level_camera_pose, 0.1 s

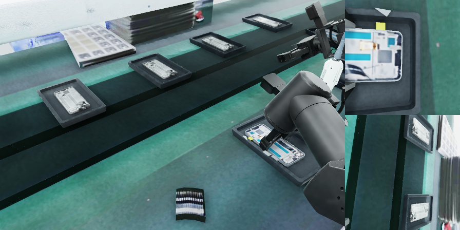R 389 419 915, -61 55 56, 68 0 74, 107. L 293 543 594, -16 95 27, 85 0 53, 75. Camera 560, 0 60 80, 100 0 0
R597605479439555556568500574107 L573636399484595527585500553075

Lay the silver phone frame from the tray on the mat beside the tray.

L573636399484595527585499553060
